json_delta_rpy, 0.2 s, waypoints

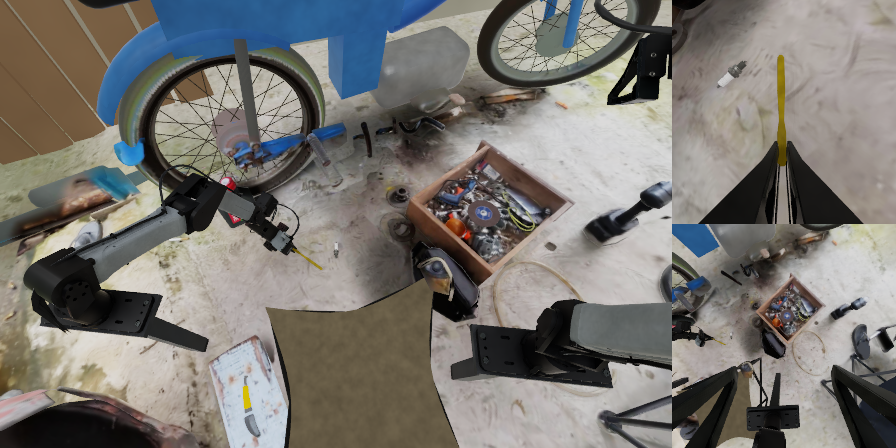R 272 -450 758, 46 -2 -89, -3 -100 1, 98. L 347 156 34, -16 -63 -76, -83 51 -25, 10. Camera -95 -92 1032, 48 9 -87, 10 -99 -4

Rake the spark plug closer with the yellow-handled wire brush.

{"right": {"position": {"x": 0.0, "y": 0.0, "z": 0.1}}, "left": {"position": {"x": 3.4, "y": 7.8, "z": 1.9}, "rotation": {"roll": -0.6, "pitch": -1.0, "yaw": -1.0}, "grip": 0.00}}
